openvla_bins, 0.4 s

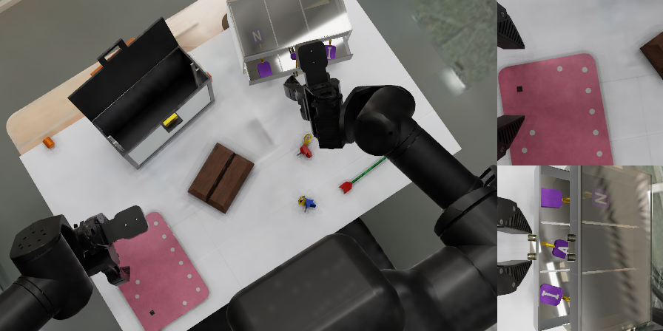R 113 -175 1331, -14 -37 92, 96 -26 4, 34. L -264 166 1282, 4 12 99, 40 91 -13, 82. Camera 1338, 0 -16 -99

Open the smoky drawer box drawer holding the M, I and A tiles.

128 128 128 128 128 128 0 113 138 127 124 126 142 193
